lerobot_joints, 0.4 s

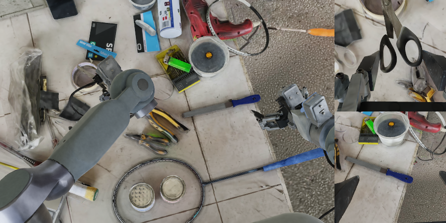R joints -9 16 -82 110 75 5 21, 399 -270 191, 62 25 -74, 37 -93 0, 101. L joints 17 -73 48 -64 -115 7 -64, 555 100 85, 34 15 -93, 41 -91 0, 55. Camera 109 69 1439, 25 -7 -97, -26 -97 0
{"right_j1.pos": -8.8, "right_j2.pos": 15.7, "right_j3.pos": -81.7, "right_j4.pos": 109.9, "right_j5.pos": 74.8, "right_j6.pos": 4.5, "right_j7.pos": 21.4, "right_grip.pos": 100, "left_j1.pos": 17.0, "left_j2.pos": -72.9, "left_j3.pos": 48.0, "left_j4.pos": -63.5, "left_j5.pos": -115.1, "left_j6.pos": 6.6, "left_j7.pos": -64.4, "left_grip.pos": 54}

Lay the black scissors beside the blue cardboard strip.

{"right_j1.pos": -8.8, "right_j2.pos": 15.7, "right_j3.pos": -81.7, "right_j4.pos": 109.9, "right_j5.pos": 74.8, "right_j6.pos": 4.5, "right_j7.pos": 21.4, "right_grip.pos": 100, "left_j1.pos": 11.9, "left_j2.pos": -73.0, "left_j3.pos": 57.8, "left_j4.pos": -56.9, "left_j5.pos": -104.7, "left_j6.pos": 25.6, "left_j7.pos": -41.1, "left_grip.pos": 14}
